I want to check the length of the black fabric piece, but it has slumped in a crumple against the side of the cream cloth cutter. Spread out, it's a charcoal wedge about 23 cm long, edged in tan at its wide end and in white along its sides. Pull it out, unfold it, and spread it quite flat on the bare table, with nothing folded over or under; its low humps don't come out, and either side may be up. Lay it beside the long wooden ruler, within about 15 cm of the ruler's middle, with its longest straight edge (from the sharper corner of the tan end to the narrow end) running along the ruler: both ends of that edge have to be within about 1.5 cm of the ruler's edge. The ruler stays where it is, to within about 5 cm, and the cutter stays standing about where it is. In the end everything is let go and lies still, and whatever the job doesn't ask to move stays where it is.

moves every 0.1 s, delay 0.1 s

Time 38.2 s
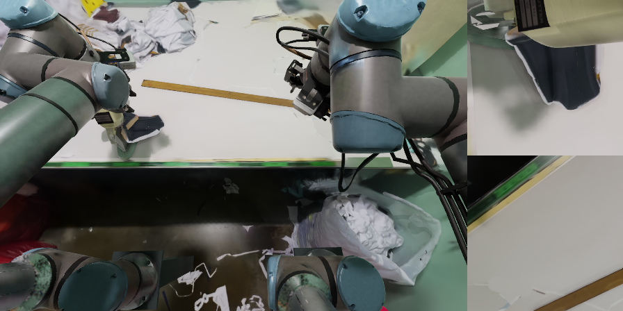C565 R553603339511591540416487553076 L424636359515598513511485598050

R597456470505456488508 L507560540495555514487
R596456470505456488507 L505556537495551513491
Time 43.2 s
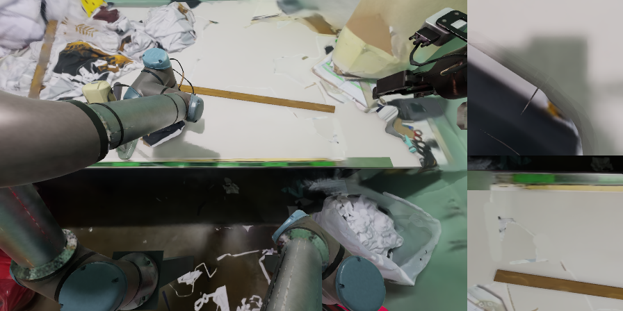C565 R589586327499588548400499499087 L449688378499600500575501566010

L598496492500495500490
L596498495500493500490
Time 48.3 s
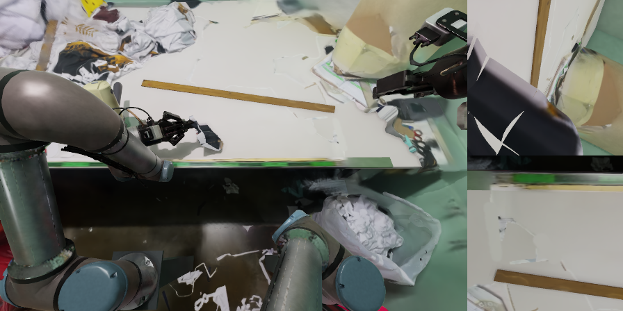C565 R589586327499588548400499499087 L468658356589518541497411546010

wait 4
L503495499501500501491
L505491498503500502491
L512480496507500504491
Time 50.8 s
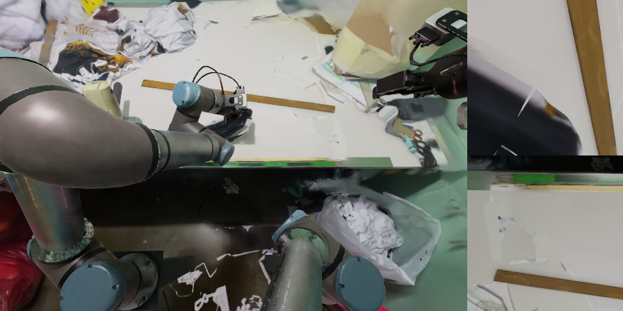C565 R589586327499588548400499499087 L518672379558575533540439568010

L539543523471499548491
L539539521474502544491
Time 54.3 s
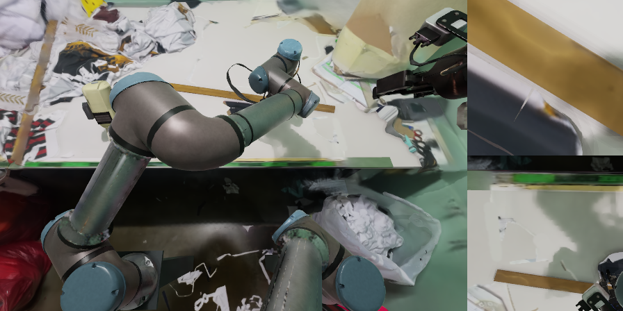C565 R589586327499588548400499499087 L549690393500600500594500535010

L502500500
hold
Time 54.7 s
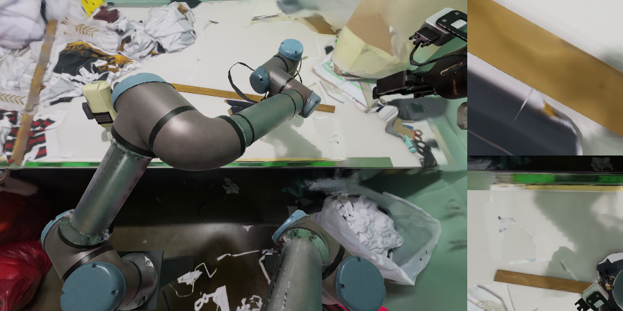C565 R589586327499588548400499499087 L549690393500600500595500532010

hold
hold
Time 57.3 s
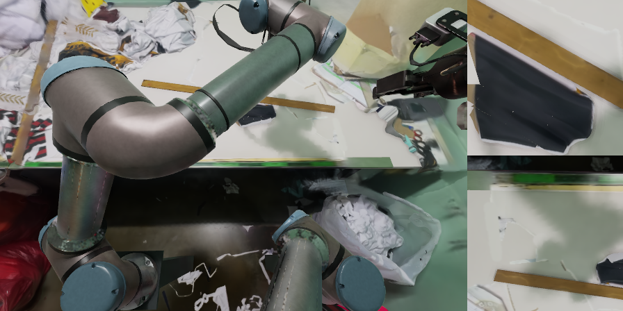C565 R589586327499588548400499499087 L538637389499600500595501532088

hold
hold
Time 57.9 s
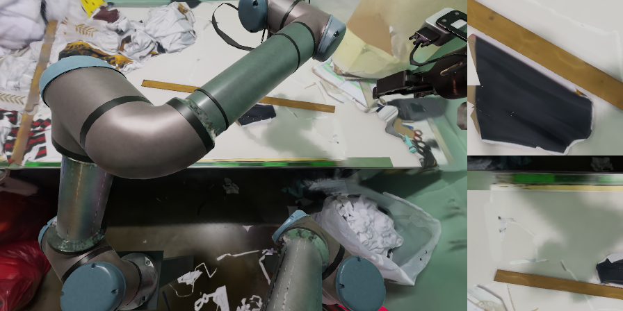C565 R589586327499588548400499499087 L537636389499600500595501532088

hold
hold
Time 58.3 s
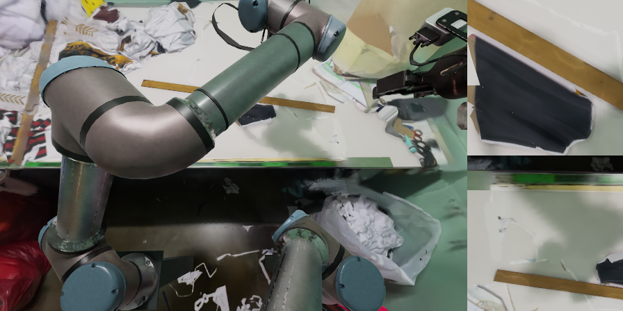C565 R589586327499588548400499499087 L537636389500600500595501532088

hold
hold
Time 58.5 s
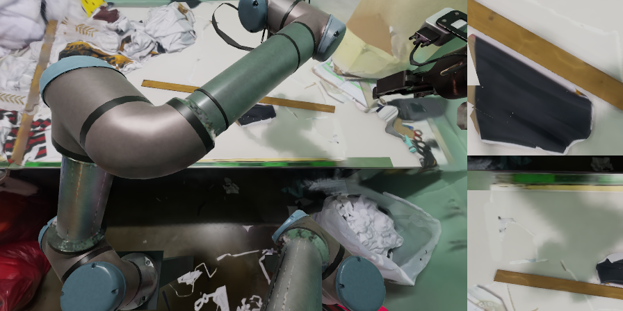C565 R589586327499588548400499499087 L537636389499600500595501532088

hold
hold
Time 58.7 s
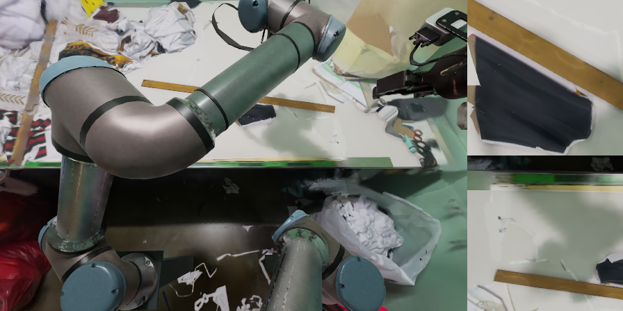C565 R589586327499588548400499499087 L537636389499600500595501532088

done
